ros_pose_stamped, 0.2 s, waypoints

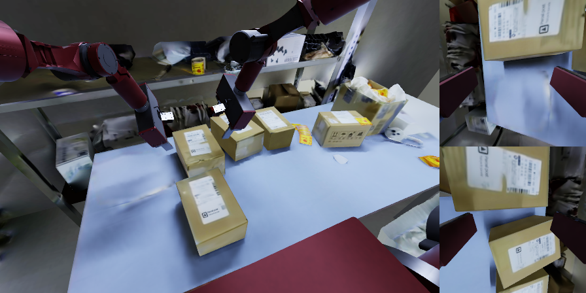R 593 -227 174, 30 25 -92, 95 -2 31, 92. L 603 -35 177, 30 -27 -91, -95 3 -32, 92. Base. Head -22 42. Camera 90 -22 556, 69 -27 -67, -37 -93 0
right_pose: {position: {x: 0.5935, y: -0.2266, z: 0.1744}, orientation: {x: 0.687, y: 0.698, z: 0.199, w: 0.020}}
right_gripper: {position: 0.0917}
left_pose: {position: {x: 0.6034, y: -0.0355, z: 0.1773}, orientation: {x: -0.667, y: 0.716, z: -0.206, w: 0.016}}
left_gripper: {position: 0.0918}
base: {forward: 0.0000, left: 0.0000, turn_left: 0.000}
head: {pan: -0.381, tilt: 0.734}

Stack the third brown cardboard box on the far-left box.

right_pose: {position: {x: 0.5973, y: -0.2315, z: 0.1720}, orientation: {x: 0.688, y: 0.699, z: 0.194, w: 0.024}}
right_gripper: {position: 0.0916}
left_pose: {position: {x: 0.6025, y: -0.0356, z: 0.1740}, orientation: {x: -0.666, y: 0.717, z: -0.203, w: 0.016}}
left_gripper: {position: 0.0915}
